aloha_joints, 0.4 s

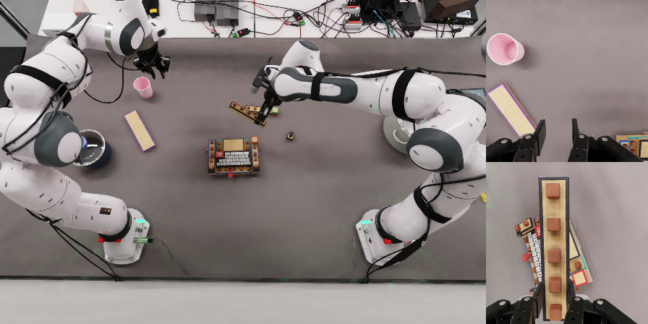R joints 25 16 19 -112 29 129 -43, 390 -22 217, -25 41 -88, 88 -28 -38, 31. L joints -6 5 -9 -111 0 114 -17, 550 376 281, -4 -1 -100, 3 -100 1, 34. Camera -154 26 1214, 34 1 -94, 1 -100 -1
[-0.103, 0.090, -0.164, -1.933, 0.009, 1.995, -0.300, 0.39, 0.437, 0.287, 0.339, -1.946, 0.508, 2.258, -0.742, 0.35]

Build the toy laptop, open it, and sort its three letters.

[-0.101, 0.085, -0.163, -1.945, 0.026, 2.034, -0.274, 0.39, 0.567, 0.223, 0.300, -2.039, 0.329, 2.318, -0.218, 0.00]
